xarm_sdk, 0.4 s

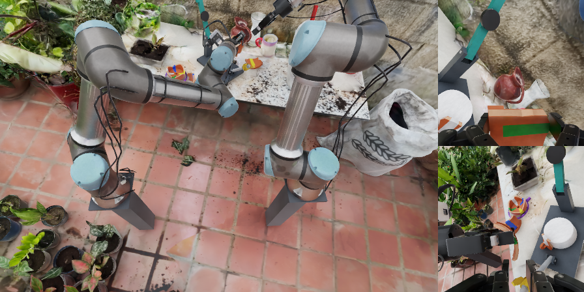R 598 -223 277, -18 73 -66, 79 -30 -54, 25. L 593 -127 228, 87 -24 -44, 16 -70 70, 76. Camera -355 -7 947, 49 -4 -87, -4 -100 2
right.set_servo_cartesian([597.6, -222.6, 276.6, -140.9, -31.2, 46.6])
right.set_gripper_position(238)
left.set_servo_cartesian([592.8, -127.3, 227.5, 122.1, -34.8, 54.9])
left.set_gripper_position(734)

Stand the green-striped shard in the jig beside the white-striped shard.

right.set_servo_cartesian([597.9, -219.4, 275.5, -139.7, -30.6, 45.3])
right.set_gripper_position(235)
left.set_servo_cartesian([592.2, -127.4, 228.7, 122.0, -34.7, 55.1])
left.set_gripper_position(346)
